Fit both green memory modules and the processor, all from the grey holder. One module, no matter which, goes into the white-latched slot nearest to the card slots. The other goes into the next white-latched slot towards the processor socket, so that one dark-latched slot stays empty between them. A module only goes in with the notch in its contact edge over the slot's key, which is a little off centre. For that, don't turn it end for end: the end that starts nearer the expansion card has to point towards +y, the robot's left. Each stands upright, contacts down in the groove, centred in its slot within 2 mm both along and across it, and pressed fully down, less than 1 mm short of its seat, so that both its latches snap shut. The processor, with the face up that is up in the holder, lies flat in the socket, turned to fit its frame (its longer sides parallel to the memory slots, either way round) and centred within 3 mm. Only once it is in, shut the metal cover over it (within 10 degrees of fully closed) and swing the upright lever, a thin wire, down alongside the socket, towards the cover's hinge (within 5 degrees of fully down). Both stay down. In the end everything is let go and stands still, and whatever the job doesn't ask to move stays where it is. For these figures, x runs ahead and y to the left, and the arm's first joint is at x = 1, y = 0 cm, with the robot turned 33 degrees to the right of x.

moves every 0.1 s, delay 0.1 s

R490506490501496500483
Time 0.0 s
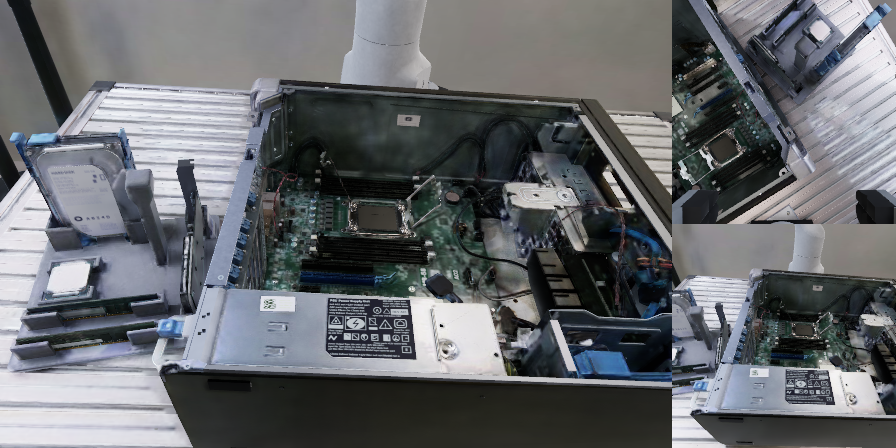C544 R481537376500600504416498554078e543453472

R480511480502491499483
R479512480503491499500
R473517474504489499506
R468521470505487499500
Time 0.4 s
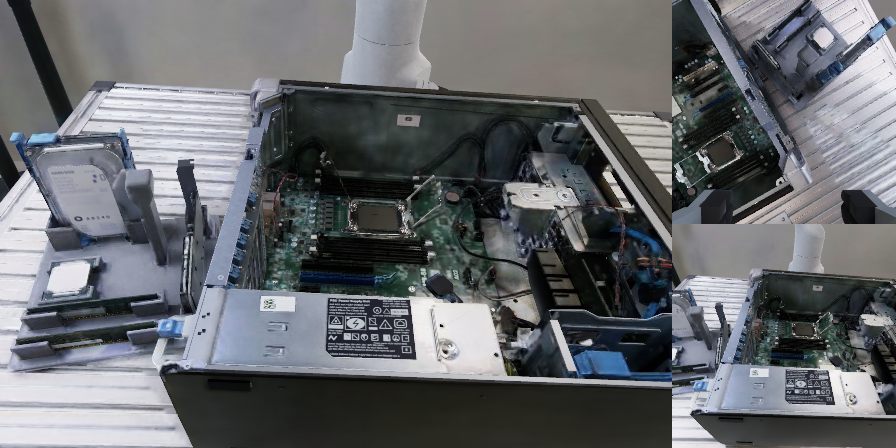C544 R478538372500600504413498549062e540451467

R464523466505485498500
R470520471505488498500
R469520470505488498500
R468521468505486499500
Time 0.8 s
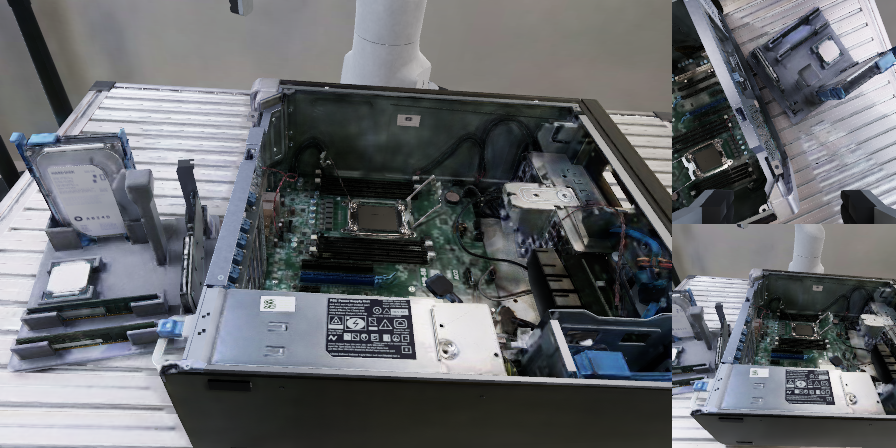C544 R470543365500600507408497539061e531447455

R465521465505485499500
R471519471504487499500
R470520470504487499500
R468521468505486499500
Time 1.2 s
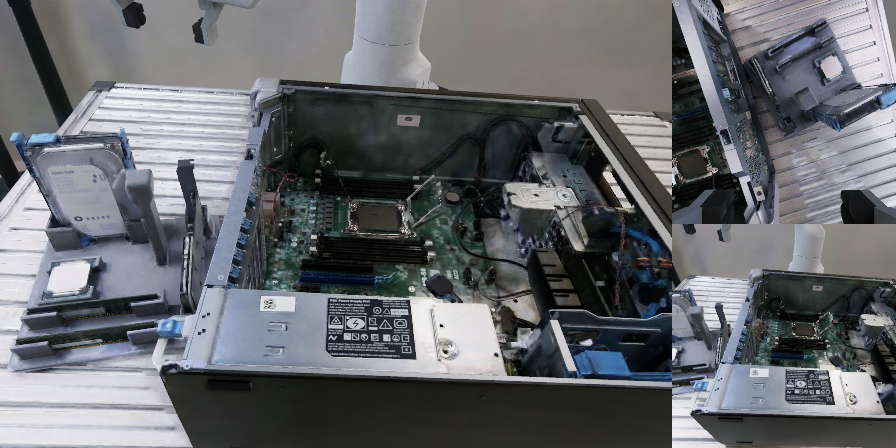C544 R463548357500599511404497527061e523446442

R465522466505485499500
R470519471504488499500
R469521470504487499500
R467522469505486499500
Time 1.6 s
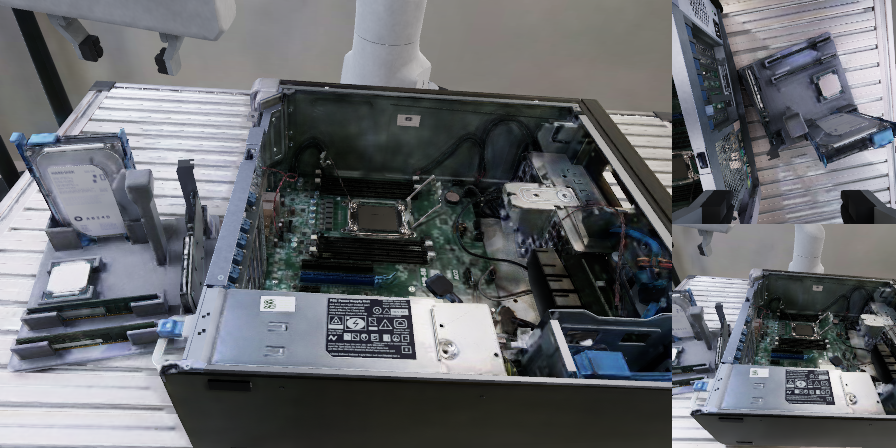C544 R455552349500599514401497516061e516448431

R464522466505485499500
R470519471504488499500
R469521471505487499500
R467522471505485499500
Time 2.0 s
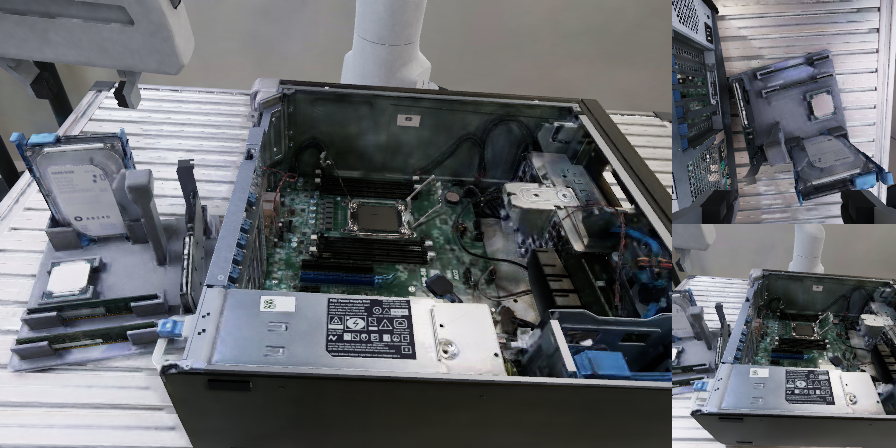C544 R447557341498599516400498504061e509451420

R464522468506484499500
R471518475506488499500
R471523477507486499500
R470528478507484498500
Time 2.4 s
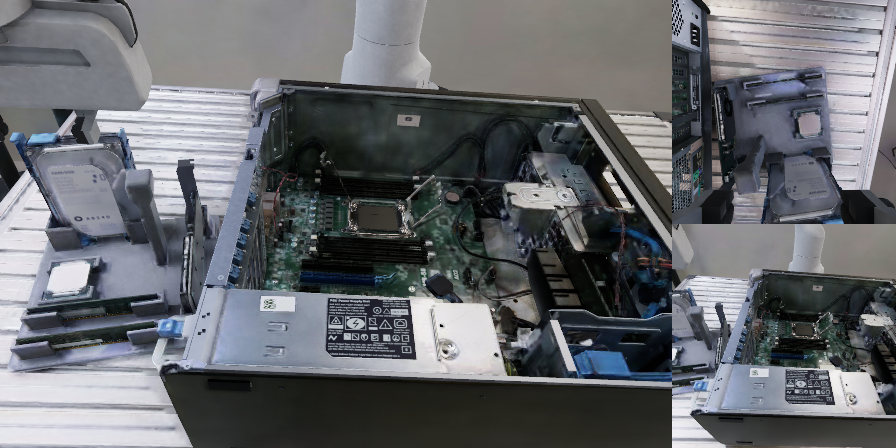C544 R440562333496598519400498491061e502456411

R475524484506486498500
R477532488505491499500
R479536493504495499500
R480538495503497499500
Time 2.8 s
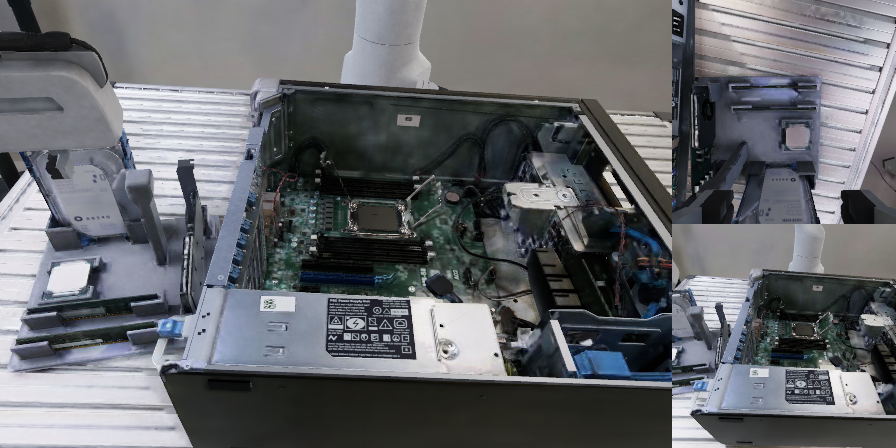C544 R434569328495597522402499480061e497462404

R483530496
R486527498
R489524500
R491522501
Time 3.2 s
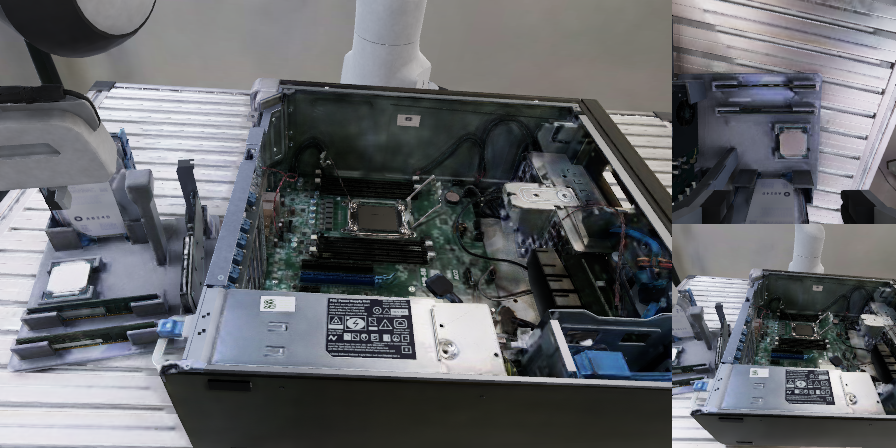C544 R431578328496597524402501480061e494466399

R492520502
R493518502
R493516502
R494515503
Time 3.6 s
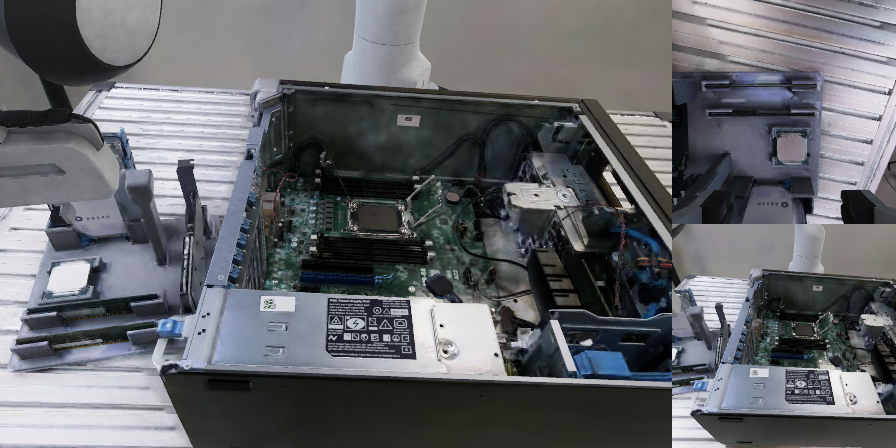C544 R431582328496597524402501479061e492468398

R494515503
R494515503
R495513503
R495511503
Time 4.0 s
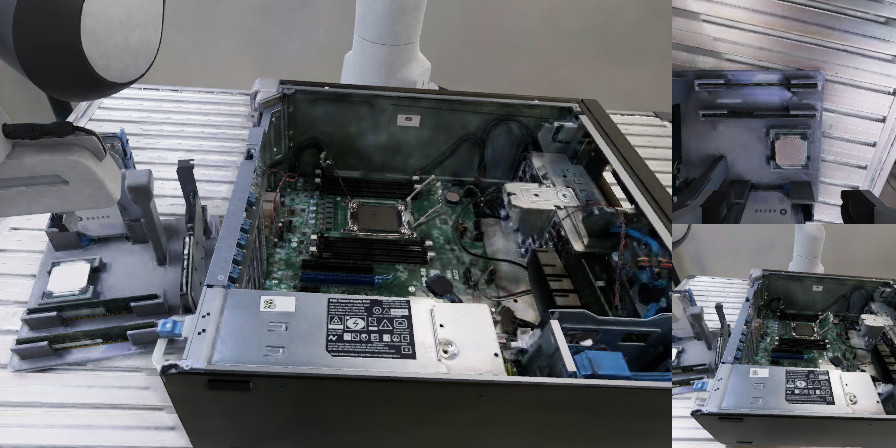C544 R430585328496597524402501479061e492469397

R495508503
R496506502
R496505502
R496505502
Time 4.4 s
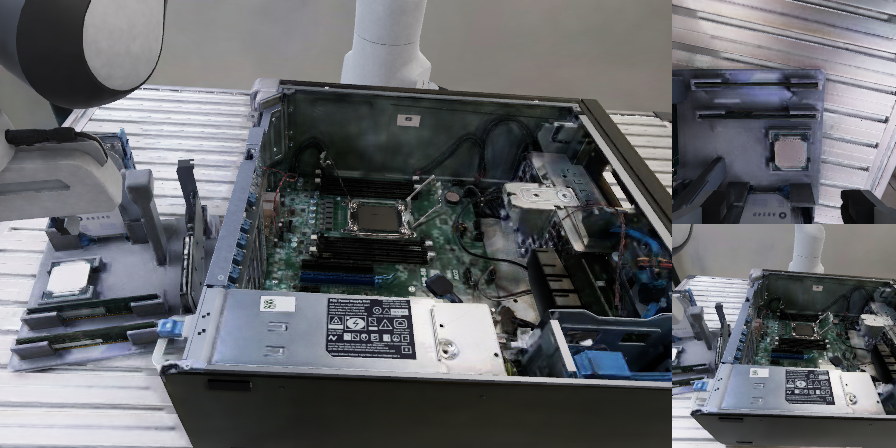C544 R430586329496597524402501479061e491470396

R497505502
R498504502
R499502501
hold
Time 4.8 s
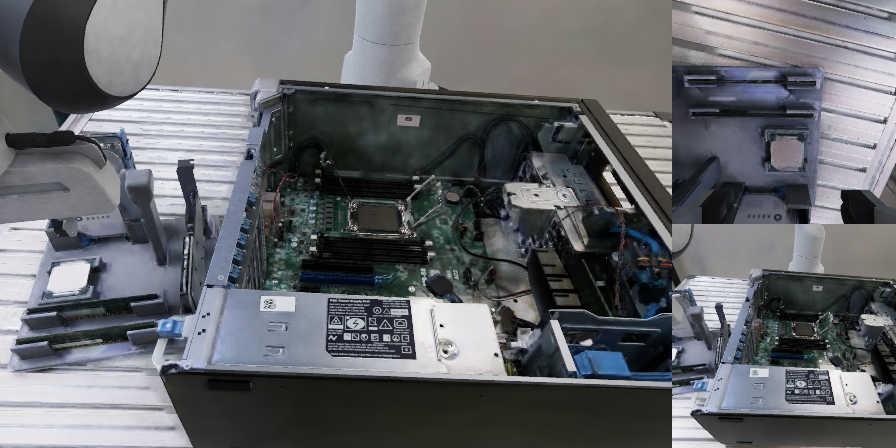C544 R429588329495597524403501478061e491471396

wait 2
R499509503
R498519506
R497531509
R496539511
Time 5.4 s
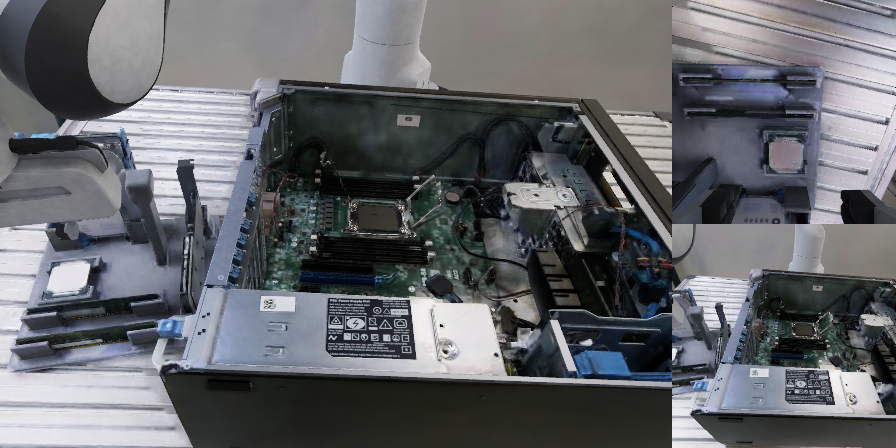C544 R428590330495597524403500477061e490472396

R496543512
R496541511
R497530507
R498524505
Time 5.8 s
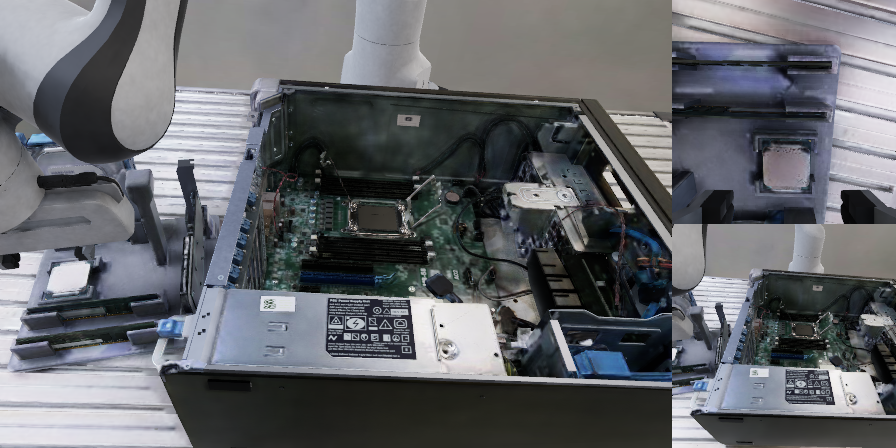C544 R427602333495597524403501477061e487476393

R498519504
R498516503
R498515503
R498513503
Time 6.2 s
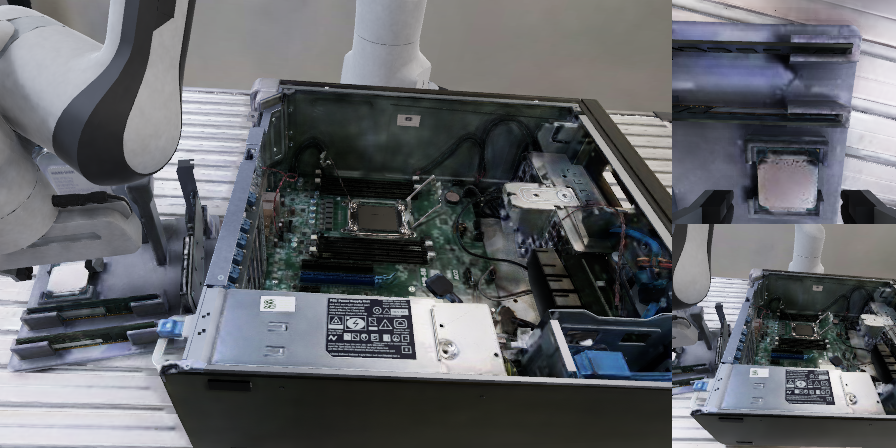C544 R427608335495597524403501477061e485479391

R498511503
R498510503
R498510502
R498509502
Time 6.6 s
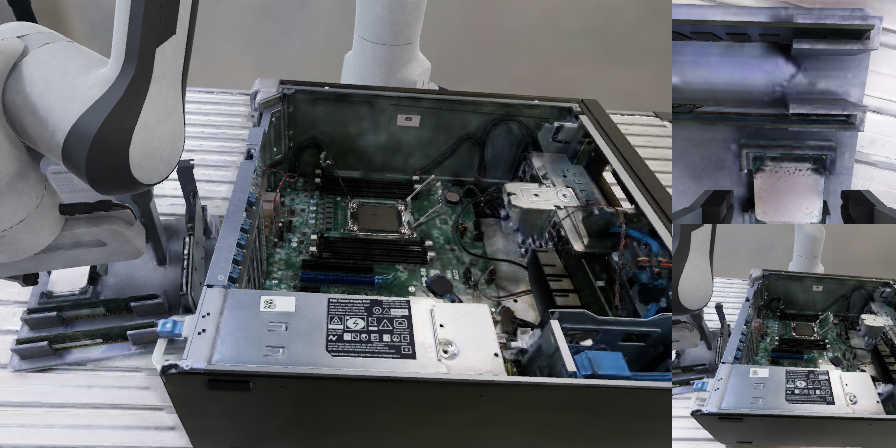C544 R427612335495597524403501477061e484481390

R498508502
R498506501
R498504501
R498503500
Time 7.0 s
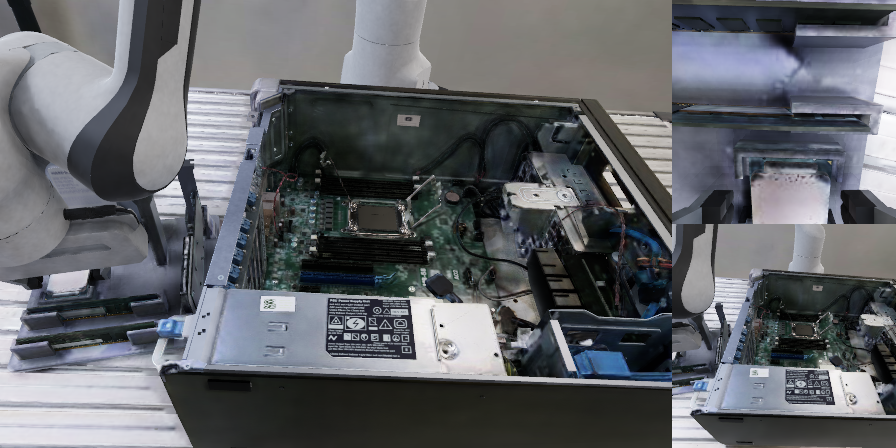C544 R427614336495597524403501477061e483482390

R498502500
R498501500
R498501500
R498501500
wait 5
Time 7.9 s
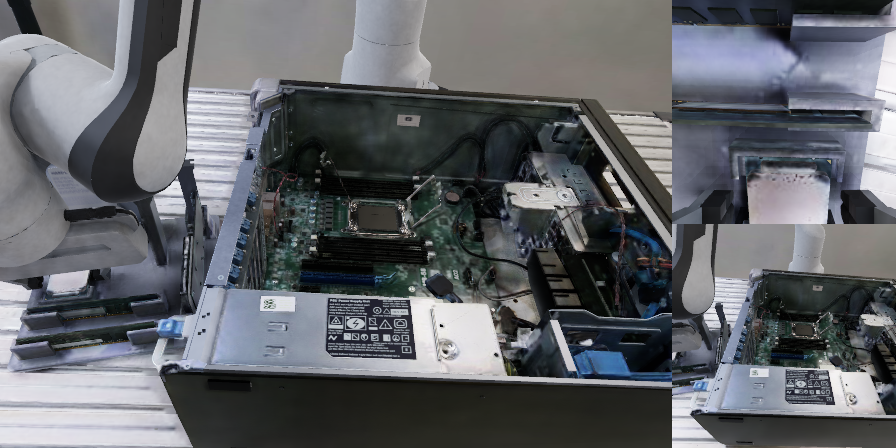C544 R427614336495597524403501477061e483482390

hold
hold
hold
hold
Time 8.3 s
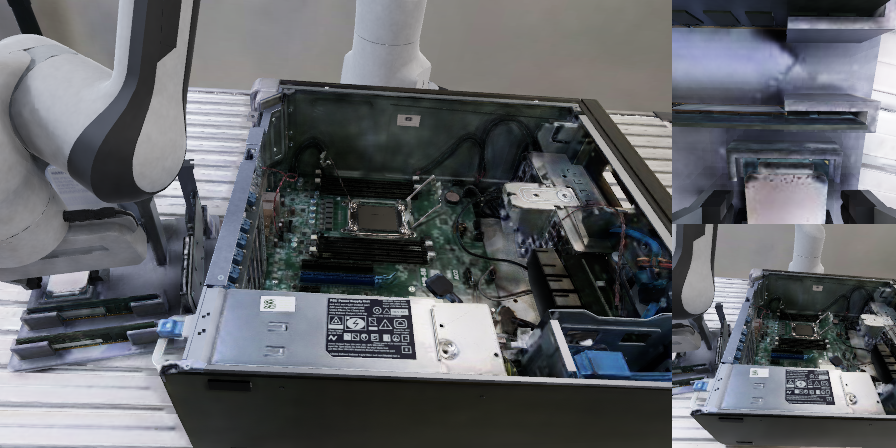C544 R427614336495597524403500478061e483483390

hold
R501500500500501500495
R501500500500501500495
R501500500500501500493
R501500500500500500493
R501500500500500500493
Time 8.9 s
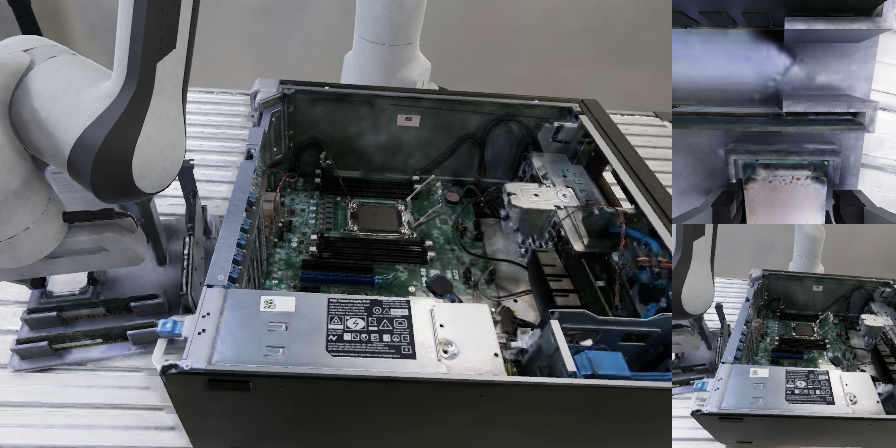C544 R426614336495597524402500478049e483483390

R501500500500500500493
R501500500500500500495
R501500500500500500495
R501496500500500500506
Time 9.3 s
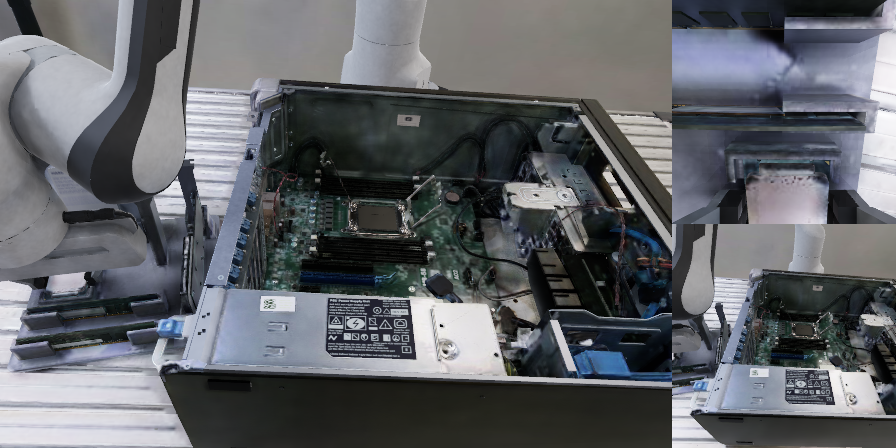C544 R426614336495597524402500478045e483482390

R501492500
R501481497
R502471494
R504450490
R505431486
R508418484
R510412484
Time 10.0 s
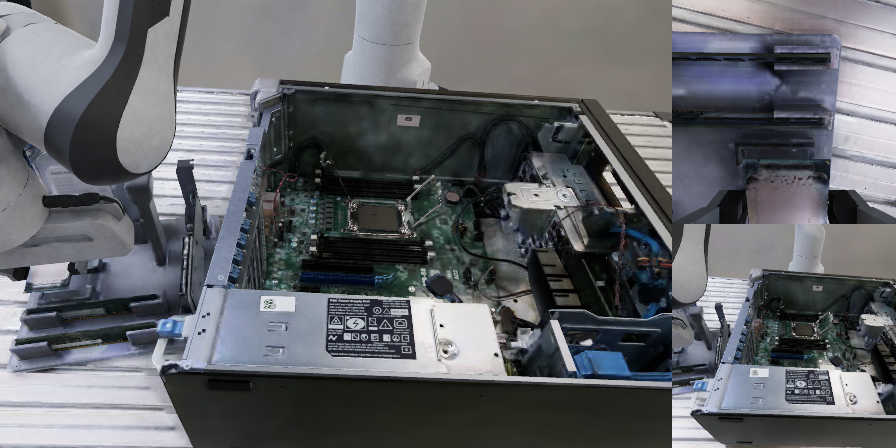C544 R426604332493597523402499478045e486478392

R513412486
R514415488
R524426494501504497500
R533437500501507497500
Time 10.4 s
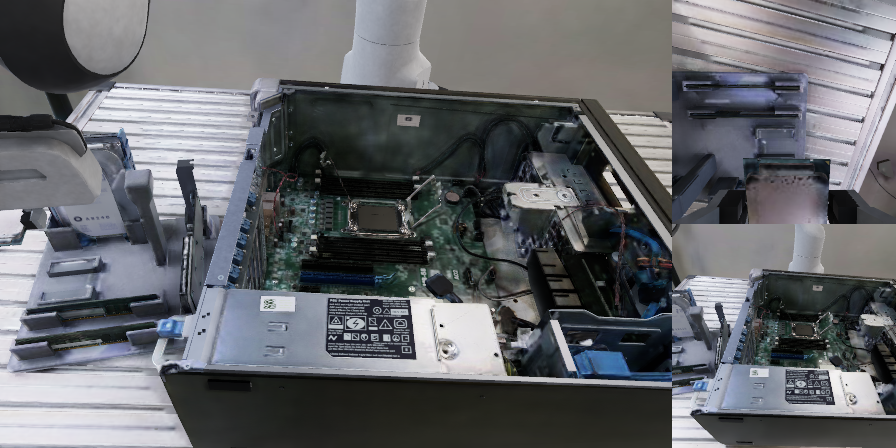C544 R427579326492597523402497478045e492469398

R540456506501514497500
R542471511501520498500
R548484519501524498500
R552491525501527498500
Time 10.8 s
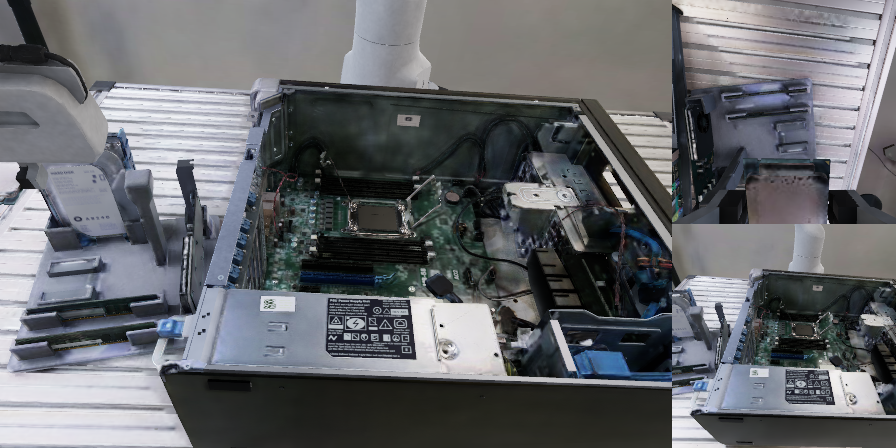C544 R435566325495597525400497492045e497463402

R556494529501527498500
R557493530501527499500
R545491526501520498500
R546491526500520499500
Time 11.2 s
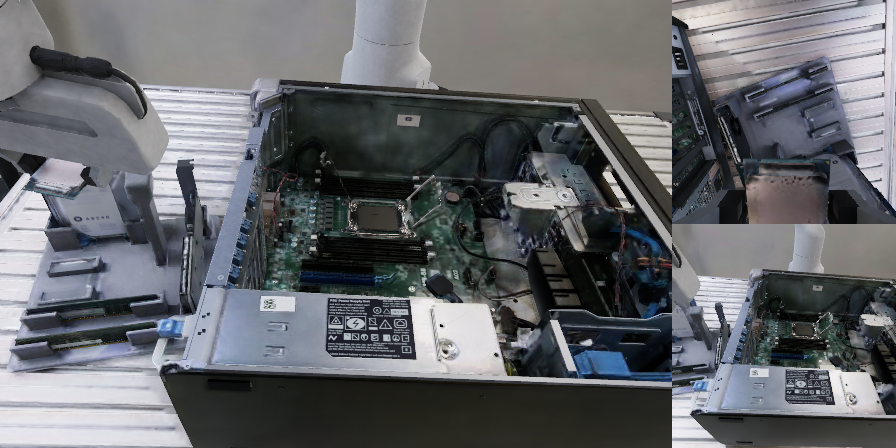C544 R447567329500596527402496518045e502459405

R547491526500522499500
R540492523500518498500
R543492523499519499500
R547492524499521499500
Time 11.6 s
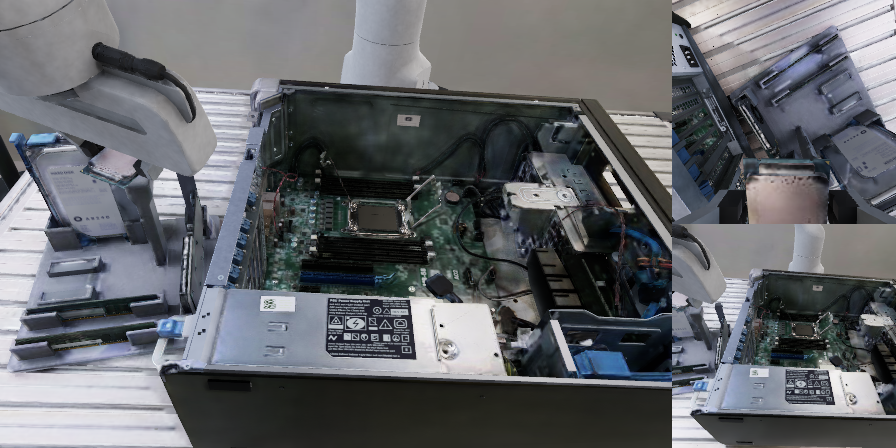C544 R457566334505596528407494537045e506456410

R540493521499517499500
R543493522499518499500
R546494523498521499500
R538494520498517499500
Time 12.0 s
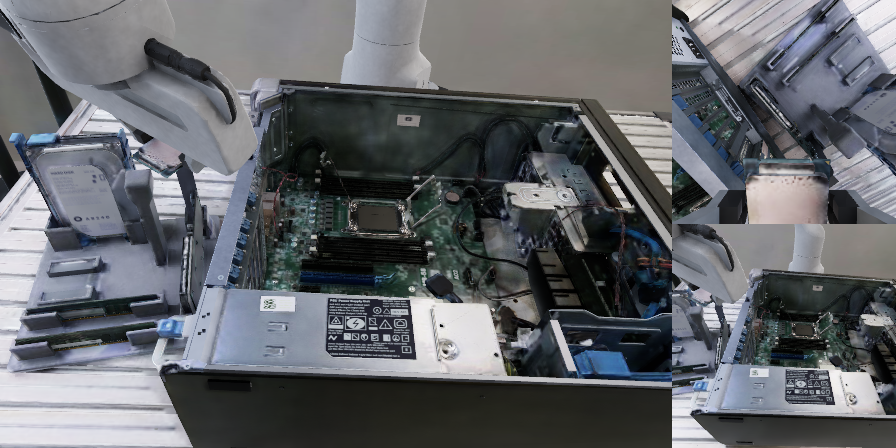C544 R467566338509596528416493553045e510453414

R542494521498519500500
R546494522498521500500
R538495519498517500500
R542495521498519500500
